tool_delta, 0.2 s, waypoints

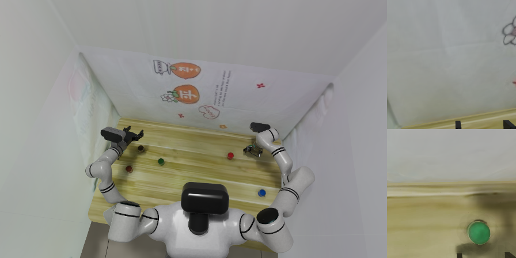R 332 1223 439, 2 99 13, 99 0 -15, 64. L -293 1042 487, 23 57 79, 95 2 -30, 64. Camera 1280, 0 90 43, 100 0 0

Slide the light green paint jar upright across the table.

R512498510500500500500
